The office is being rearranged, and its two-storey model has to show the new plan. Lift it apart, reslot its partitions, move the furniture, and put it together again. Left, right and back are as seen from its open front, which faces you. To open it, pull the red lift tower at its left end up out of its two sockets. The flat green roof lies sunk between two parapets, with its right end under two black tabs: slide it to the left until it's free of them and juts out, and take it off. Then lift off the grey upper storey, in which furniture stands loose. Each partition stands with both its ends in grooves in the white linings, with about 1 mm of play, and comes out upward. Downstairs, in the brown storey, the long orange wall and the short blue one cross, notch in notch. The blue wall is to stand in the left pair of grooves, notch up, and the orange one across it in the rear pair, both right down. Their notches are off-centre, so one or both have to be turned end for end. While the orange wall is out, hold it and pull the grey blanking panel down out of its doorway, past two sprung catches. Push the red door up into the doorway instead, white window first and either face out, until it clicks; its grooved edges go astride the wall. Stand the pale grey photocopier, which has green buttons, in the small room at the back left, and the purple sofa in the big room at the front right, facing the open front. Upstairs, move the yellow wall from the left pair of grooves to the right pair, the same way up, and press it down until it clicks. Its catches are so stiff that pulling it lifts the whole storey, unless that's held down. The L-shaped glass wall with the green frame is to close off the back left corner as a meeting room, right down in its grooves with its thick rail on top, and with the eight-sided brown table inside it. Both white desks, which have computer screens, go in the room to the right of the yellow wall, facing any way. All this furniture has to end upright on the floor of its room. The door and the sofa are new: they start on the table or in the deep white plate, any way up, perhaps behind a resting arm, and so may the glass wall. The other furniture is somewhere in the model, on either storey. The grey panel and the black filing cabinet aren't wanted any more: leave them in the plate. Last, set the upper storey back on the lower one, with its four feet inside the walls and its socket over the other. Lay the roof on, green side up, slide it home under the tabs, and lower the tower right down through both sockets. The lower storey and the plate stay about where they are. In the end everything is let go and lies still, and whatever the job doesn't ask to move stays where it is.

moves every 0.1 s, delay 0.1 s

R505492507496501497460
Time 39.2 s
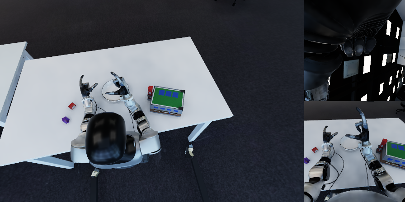C560 R442644359407462495472578444092e486684314 L400676389555476580417491554088e413675311

R511484515492502494460
R517477519490503494477
R518476520489503494500
R519479520488504493500
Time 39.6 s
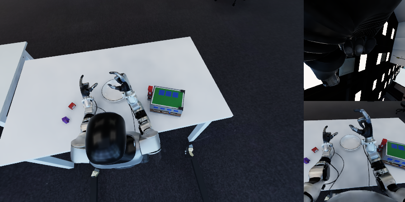C560 R445639364404471501477574437048e489684315 L400676389555476580417491554088e413675311

R520479519487504492500
R522481517487504492500
R522483516486503492500
R524486515486504491500
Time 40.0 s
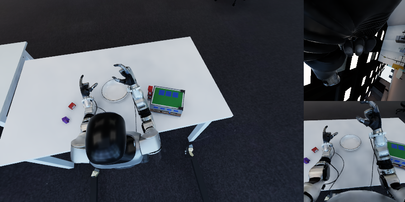C560 R451634370402482508481567428048e493683316 L400676389555476580417491554088e413675311

R525488515485504490500
R528491514484504490500
R529494513483505490500
R531498511483505489500
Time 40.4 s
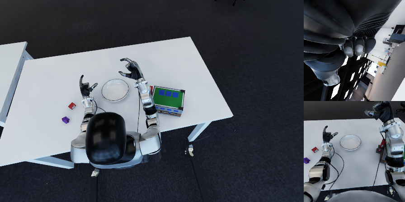C560 R461631375401499516486554417048e500678321 L400676389555476580417491554088e413675311

R531501509483505489500
R532506506482505489500
R532509504482505489500
R534513501483505489500
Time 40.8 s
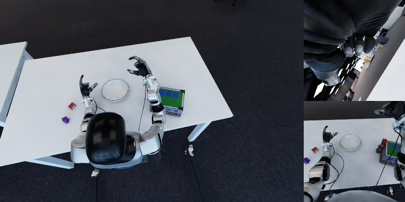C560 R470633378403516520488539409048e507673323 L400676389555476580417491554088e413675311

R534516499483505489500
R534519496484505489500
R534523495484505490500
R523516496489503494500
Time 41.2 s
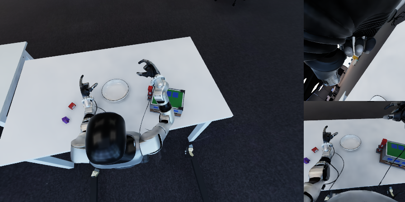C560 R481639377409535520487522403048e517668321 L400676389555476580417491554088e413675311

R522516495490503494500
R523518493490503494500
R526519493490505493500
R520515493493503495500
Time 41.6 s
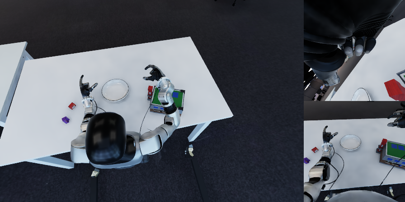C560 R489647375413547517486509401048e523667317 L400676389555476580417491554088e413675311

R517511494495503496500
R515509495496502497500
R513505496498502498500
R511504497499502498500
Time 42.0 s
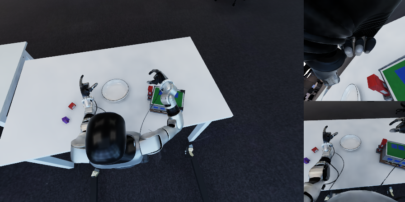C560 R494653373416553514484501401048e526667314 L400676389555476580417491554088e413675311

R510502497499502499500
R509501498499502498500
R510501498
R510502498499502499500
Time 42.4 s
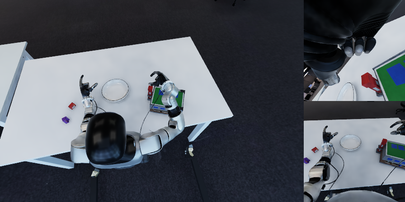C560 R496656372418555514483499401048e527667312 L400676389555476580417491554088e413675311

R509501498
R507497499
R505496500
R504495500
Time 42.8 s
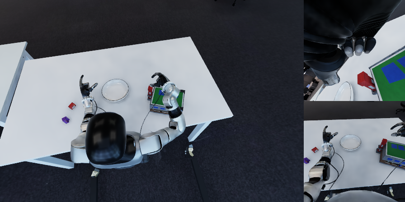C560 R497657371418556513483497402048e528667311 L400676389555476580417491554088e413675311

R504495500
R504495500
R504497500
R502498500
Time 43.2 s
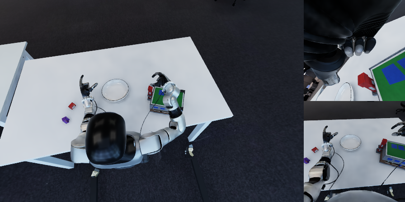C560 R497656371418556514482498402048e528667311 L400676389555476580417491554088e413675311

hold
hold
hold
R497513502
R494526503
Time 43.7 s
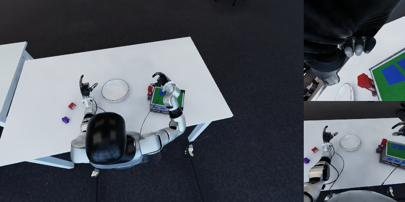C560 R498656371418556514482499402048e528668311 L400676389555476580417491554088e413675311

R494523502
R494521502501500498500
R495520503502501497500
R494523503
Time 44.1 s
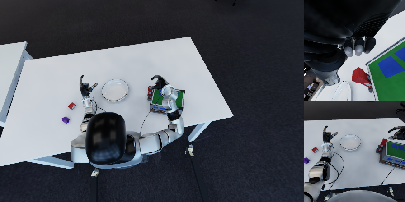C560 R495665372418555514482498402048e526672308 L400676389555476580417491554088e413675311

R496515502
R498513501
R500513501
R499514501
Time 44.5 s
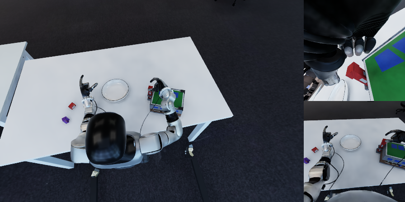C560 R494669372418555515482499402048e525675307 L400676389555476580417491554088e413675311

R499511502
R499510501
R500510501
R500511500
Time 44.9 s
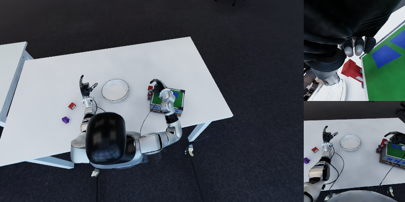C560 R494672372418555515482499402048e525677306 L400676389555476580417491554088e413675311

R500511501
R500508501500500499460
R500505501500500499460
R500503500500500499479
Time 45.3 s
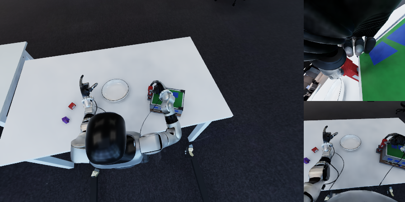C560 R494675373418555515482499402025e524678305 L400676389555476580417491554088e413675311

R500503500500500499479
R500503500500500499479
R500503500
R500503500
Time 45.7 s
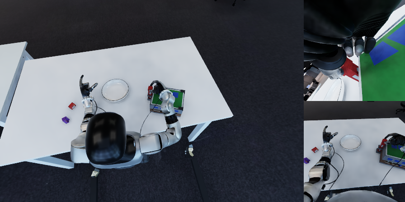C560 R494675373418556515482500402025e524678305 L400676389555476580417491554088e413675311

R500503500
R500503500
R500503500
R501503500
R501503500
R500503500
R500493500
R501482500
R501473500
R500467499
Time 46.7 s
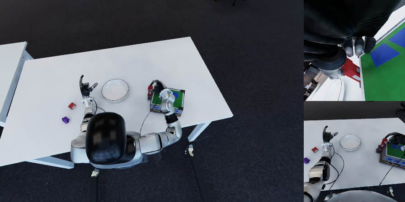C560 R494672373419557514482499402025e525676306 L400676389555476580417491554088e413675311

R499467499
R499467499
R500468499
R500469498
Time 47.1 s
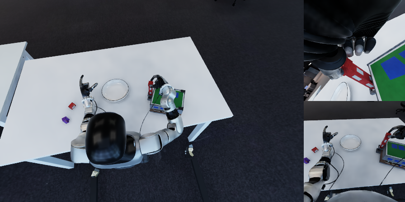C560 R495662373420557516481500402025e526670311 L400676389555476580417491554088e413675311

R507465497497500497490
R514460497495501493490
R525465496492504488490
R531474496490505486490
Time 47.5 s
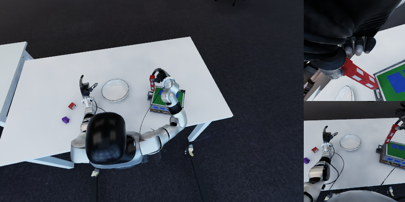C560 R498648373424563516480500402025e529659314 L400676389555476580417491554088e413675311

R534487495488505484490
R536495496489505483490
R537505496489505482490
R537509497490505482490
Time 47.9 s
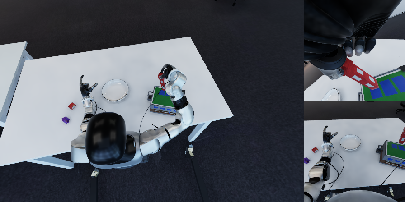C560 R509642371439578511473493404025e532646312 L400676389555476580417491554088e413675311

R537514497490505481490
R538517496491505481490
R525511497495503488490
R524513497495503489490
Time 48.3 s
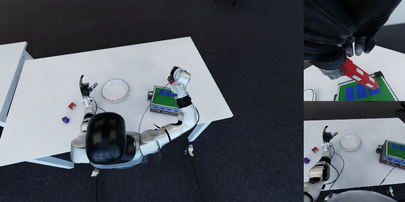C560 R522648370458591504466489407025e534643309 L400676389555476580417491554088e413675311

R526517498495503487490
R525515498496504488490
R525516498496504488490
R527519498495504487490
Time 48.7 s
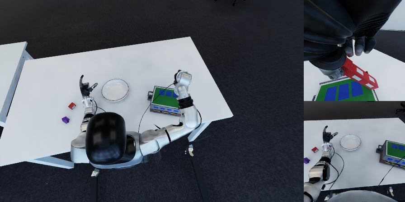C560 R530655369473596498461488409025e535643307 L400676389555476580417491554088e413675311

R526517498495504488490
R526518498496504488490
R528521498496504487490
R527521497496504488490
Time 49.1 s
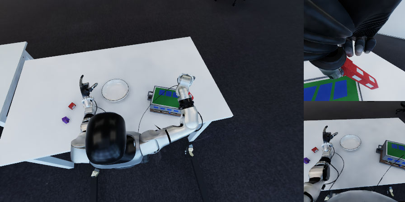C560 R538664368488599491456487411025e536644306 L400676389555476580417491554088e413675311

R527520498496504488490
R528522498496505487490
R527521498496505487490
R527522498496504487490
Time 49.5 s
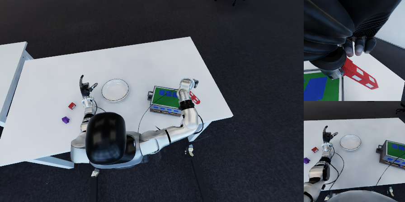C560 R547673367503599485451488414025e536647306 L400676389555476580417491554088e413675311

R529523498495504486490
R528522498495505487490
R529522497495505487490
R532523497495505486490
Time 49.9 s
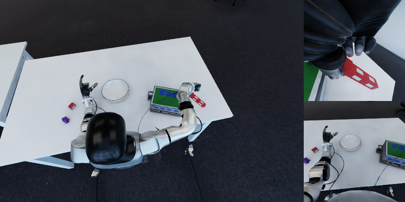C560 R555683367516596478446490416025e535650307 L400676389555476580417491554088e413675311

R529520496496505487490
R527517497496505487490
R526514496496505488490
R524513497496504489490
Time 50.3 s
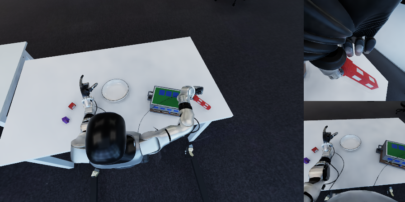C560 R562691366529591471442492419025e533654310 L400676389555476580417491554088e413675311

R521507497498503491490
R517504498498503493490
R514502499499503494490
R512502499499503495490
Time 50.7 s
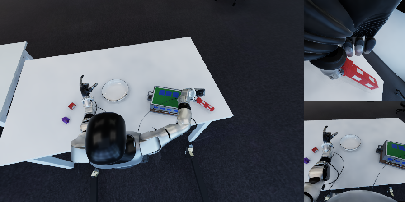C560 R567695365535588467440494420025e531657312 L400676389555476580417491554088e413675311

R512501498499503495490
R511501498499502495490
R511501499499502495490
R511500499499502496490
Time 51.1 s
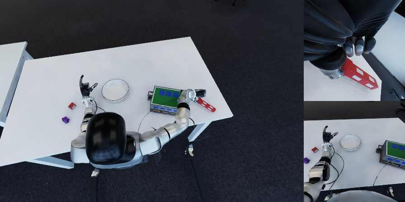C560 R570698365539585465438496421025e529659314 L400676389555476580417491554088e413675311

R509499499500502497490
R507497498
R505496499
R503496499
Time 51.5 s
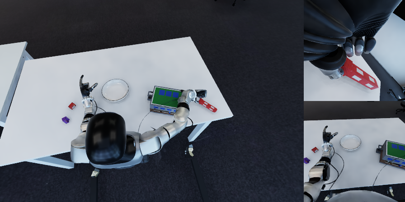C560 R571698365540584464438497422025e528659315 L400676389555476580417491554088e413675311

R504496499
R504496499
R504497499
R502497500
R501498500
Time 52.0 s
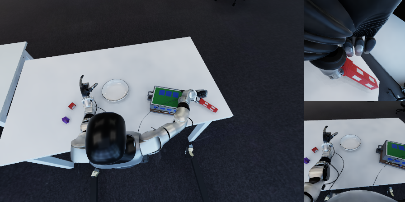C560 R572698365541584464437497422025e528659315 L400676389555476580417491554088e413675311

hold
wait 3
R499502502
R499505503501501500490
R499507503
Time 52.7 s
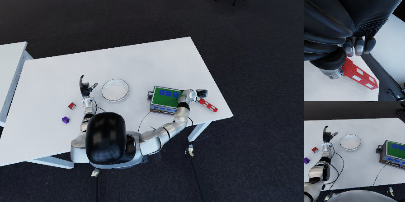C560 R572698365541584465437498422025e528659316 L400676389555476580417491554088e413675311

R500508501
R500507500
R500508500
R501508500
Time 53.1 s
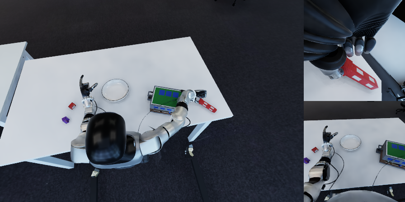C560 R572700366541584465436499423025e526660318 L400676389555476580417491554088e413675311

R500509500
R500508500
R499510499
R500500500500500500490
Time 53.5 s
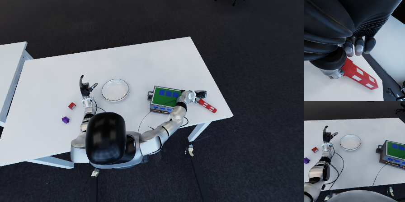C560 R572701366542584465436500423025e524661319 L400676389555476580417491554088e413675311

R500500500
hold
R498503500
R500501500500500500517
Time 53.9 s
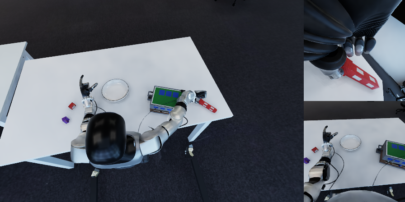C560 R573701366542584465436500423025e523661319 L400676389555476580417491554088e413675311

R499501500500500500517
R499502500500500500514
hold
hold
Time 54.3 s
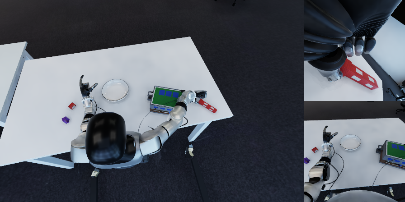C560 R573701366542584466436501424034e524661319 L400676389555476580417491554088e413675311

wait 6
R500488500
R500476500
R498467502500498501500
R495466505500497502500
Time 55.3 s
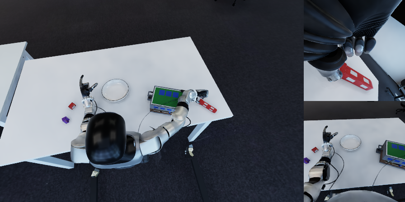C560 R573697365542584465435500424034e526659317 L400676389555476580417491554088e413675311

R491468510500491506464
R486469516500486509464
R482475516501482512490
R479480515501481514500
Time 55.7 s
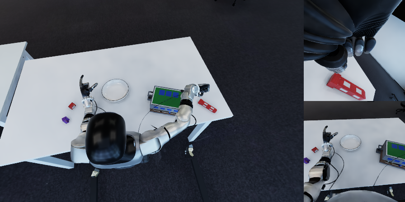C560 R571685368541586469443497418000e530653315 L400676389555476580417491554088e413675311

R478483512501481515500
R475483512501480515500
R476484507501481515500
R476485506502481515500
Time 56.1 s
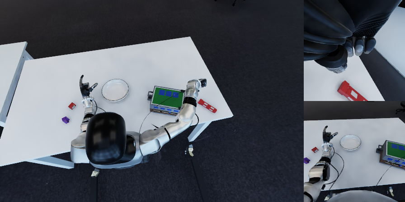C560 R564680372533591476464489407000e532648313 L400676389555476580417491554088e413675311

R474486504502481515500
R473487503502481515500
R472487500502481515500
R470488499502481515500
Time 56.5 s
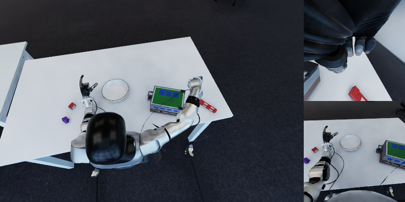C560 R556676372521596483489485402000e532645313 L400676389555476580417491554088e413675311

R468490496502481515500
R467490495503481515500
R466491493503481515500
R464492492503480515500
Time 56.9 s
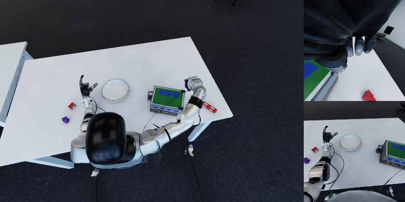C560 R547674369509599485511484402000e533644311 L400676389555476580417491554088e413675311

R462493490503480516500
R462493488504480516500
R462493487504480515500
R464492488505482514500
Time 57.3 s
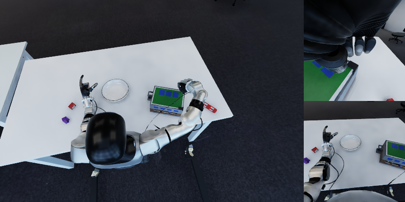C560 R536675364496599485533487407000e535646308 L400676389555476580417491554088e413675311

R470491491505486511500
R475492493505489509500
R479492495505491508500
R483493495504492507500
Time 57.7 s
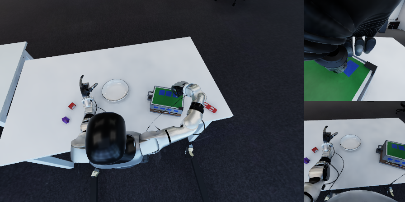C560 R529676361489598485546491411000e536647305 L400676389555476580417491554088e413675311

R486492495504494506500
R488492496504495505500
R489493497503496505500
R489493498503496505500
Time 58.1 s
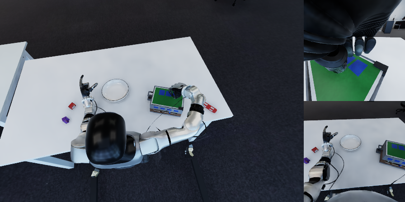C560 R525676358485598484552494415000e537647303 L400676389555476580417491554088e413675311

R490493498503496505500
R491493498503496504500
R493492500504497503500
R496492501503499502500
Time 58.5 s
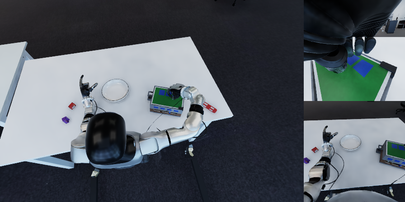C560 R523677357483597483555495416000e537647303 L400676389555476580417491554088e413675311

R498492501503499502500
R498492502503500502500
R498492502503500502500
R498494502
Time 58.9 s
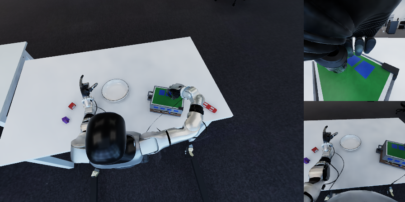C560 R523675357482597485555497417000e537646302 L400676389555476580417491554088e413675311

R499496501
hold
hold
hold
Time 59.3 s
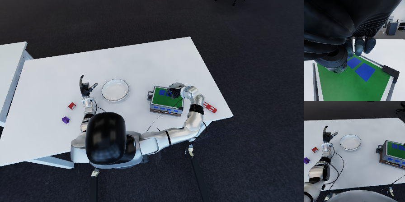C560 R522674358481597486556499417000e537646302 L400676389555476580417491554088e413675311

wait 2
R501506499
R501510498501499499500
R501512498
R501509498
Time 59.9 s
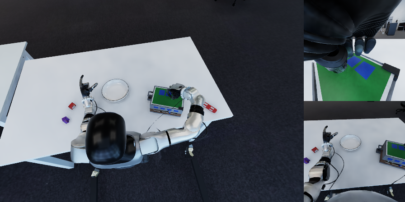C560 R523677357481597487555500417000e538647302 L400676389555476580417491554088e413675311

R500508499
R500509499
R500508499
R500508499
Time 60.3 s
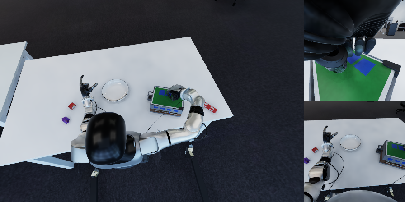C560 R523679357481597487555500417000e538647301 L400676389555476580417491554088e413675311

R500509499
R500507499
R500505499
R500503500
